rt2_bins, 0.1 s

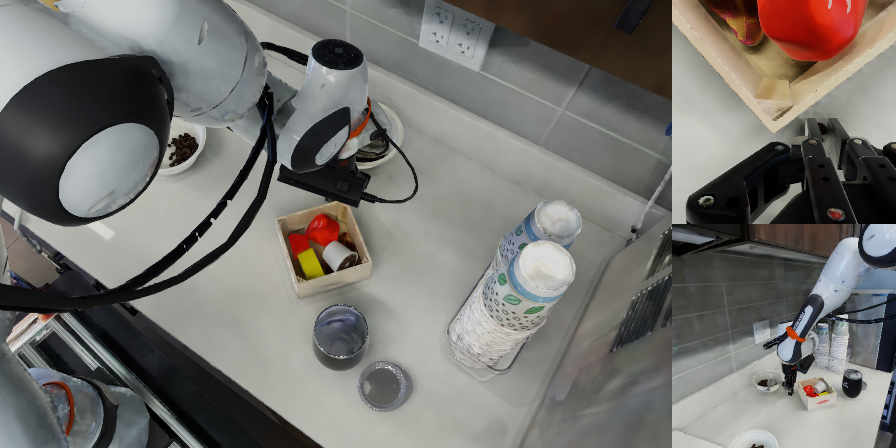R 540 -1 18, -4 -1 -100, -33 94 1, 9. Camera 170 -318 852, 35 29 -89, 64 -76 0

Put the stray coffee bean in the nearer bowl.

0 120 146 134 130 127 128 254
